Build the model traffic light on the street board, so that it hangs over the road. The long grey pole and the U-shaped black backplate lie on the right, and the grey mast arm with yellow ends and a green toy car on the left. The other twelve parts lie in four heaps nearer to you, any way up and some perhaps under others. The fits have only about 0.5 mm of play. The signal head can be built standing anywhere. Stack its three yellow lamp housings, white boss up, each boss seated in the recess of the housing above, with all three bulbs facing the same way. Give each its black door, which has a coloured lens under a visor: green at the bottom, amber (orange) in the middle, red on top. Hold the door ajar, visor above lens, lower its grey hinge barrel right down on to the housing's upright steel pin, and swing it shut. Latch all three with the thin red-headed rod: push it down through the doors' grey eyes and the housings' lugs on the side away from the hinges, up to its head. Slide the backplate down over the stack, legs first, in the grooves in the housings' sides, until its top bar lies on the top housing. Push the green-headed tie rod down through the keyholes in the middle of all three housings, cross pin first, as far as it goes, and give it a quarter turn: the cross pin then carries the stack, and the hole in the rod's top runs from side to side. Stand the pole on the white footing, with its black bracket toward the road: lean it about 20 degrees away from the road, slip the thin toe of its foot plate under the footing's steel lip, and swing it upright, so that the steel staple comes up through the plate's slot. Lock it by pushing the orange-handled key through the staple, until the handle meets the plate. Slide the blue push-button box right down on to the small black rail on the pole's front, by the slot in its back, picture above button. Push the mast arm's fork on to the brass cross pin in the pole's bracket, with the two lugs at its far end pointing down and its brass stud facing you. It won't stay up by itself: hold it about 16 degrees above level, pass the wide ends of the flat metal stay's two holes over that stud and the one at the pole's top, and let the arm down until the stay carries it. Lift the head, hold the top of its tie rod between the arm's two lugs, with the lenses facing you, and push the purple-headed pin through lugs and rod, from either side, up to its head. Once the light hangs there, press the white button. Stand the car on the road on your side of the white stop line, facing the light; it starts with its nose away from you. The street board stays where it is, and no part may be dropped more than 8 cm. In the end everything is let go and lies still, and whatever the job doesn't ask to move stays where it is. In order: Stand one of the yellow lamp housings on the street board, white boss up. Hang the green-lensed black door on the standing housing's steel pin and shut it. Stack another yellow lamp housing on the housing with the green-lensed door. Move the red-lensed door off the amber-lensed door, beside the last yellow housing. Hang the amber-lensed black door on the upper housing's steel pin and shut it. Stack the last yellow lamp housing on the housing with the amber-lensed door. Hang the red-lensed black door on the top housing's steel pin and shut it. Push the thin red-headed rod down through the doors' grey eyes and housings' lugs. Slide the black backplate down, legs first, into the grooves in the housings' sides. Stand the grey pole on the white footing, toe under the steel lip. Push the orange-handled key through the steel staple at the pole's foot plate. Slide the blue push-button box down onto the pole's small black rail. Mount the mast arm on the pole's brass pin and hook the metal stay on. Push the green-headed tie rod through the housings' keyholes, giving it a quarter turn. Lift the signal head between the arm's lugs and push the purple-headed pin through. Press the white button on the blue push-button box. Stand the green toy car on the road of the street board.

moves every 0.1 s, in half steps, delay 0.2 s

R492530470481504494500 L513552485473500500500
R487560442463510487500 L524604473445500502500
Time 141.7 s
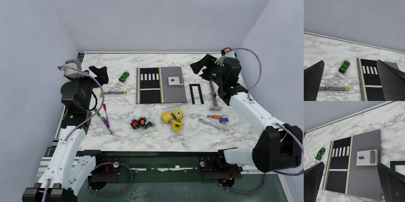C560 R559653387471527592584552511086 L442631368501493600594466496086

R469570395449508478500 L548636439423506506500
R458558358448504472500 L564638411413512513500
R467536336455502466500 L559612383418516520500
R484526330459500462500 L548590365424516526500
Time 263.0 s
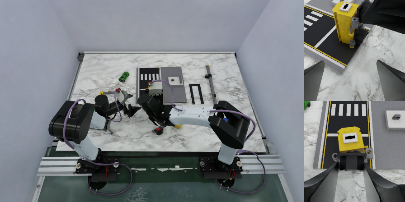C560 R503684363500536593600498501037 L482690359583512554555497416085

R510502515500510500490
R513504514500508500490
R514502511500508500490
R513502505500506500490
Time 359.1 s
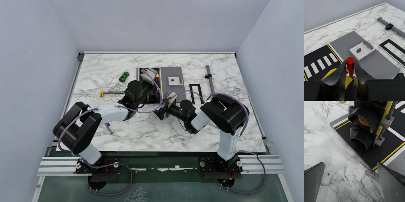C560 R509702359422518559560500580085 L511663378556502583583497444013

R488504508 L502488499
R489508505 L503488501
R489508505 L503488501
R489506505 L503488501
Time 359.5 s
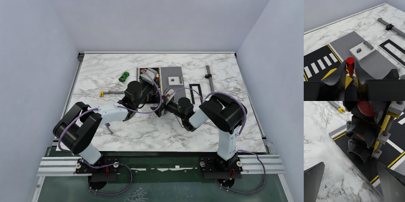C560 R507699361421515560560499580085 L511663378556501583583497444013

R492504506 L503488501
R493498503 L503488501
R495496503 L501488502
L501488502
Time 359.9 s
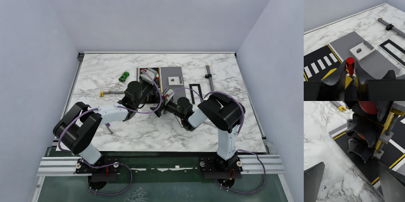C560 R506700361420515558559499581085 L511663378555501583583497445013

L501490502
L501490502
L501490502
L501494502
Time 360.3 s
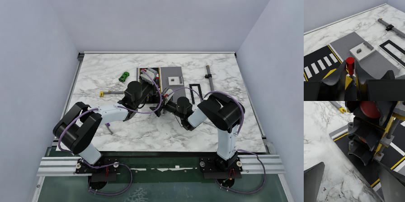C560 R506700362420515558559498581085 L511662378555501583583497445013

L501494502
L500496500
L500496500
hold
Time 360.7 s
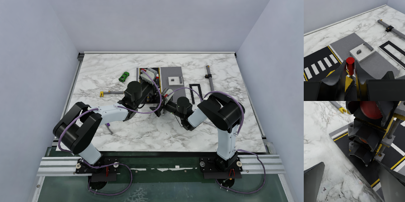C560 R506700362420515558559498581085 L511662378555500583583497445013

R498502501
R495502504498504501500
R494502505
R493502508498506501500
R491502504
R490502503
R491504500
R495506498
